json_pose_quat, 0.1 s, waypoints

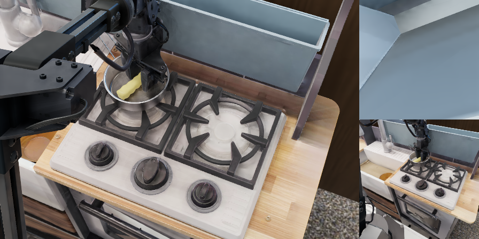R 375 51 41, -2 0 -100, -37 -93 1, 27. Camera -6 -160 595, 50 20 -84, 36 -93 0
{"arm": {"position": [0.375, 0.051, 0.041], "rotation": [0.004, 0.982, -0.189, -0.008], "gripper": 0.027}}

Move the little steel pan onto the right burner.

{"arm": {"position": [0.367, 0.039, 0.074], "rotation": [-0.001, 0.982, -0.187, 0.004], "gripper": 0.028}}
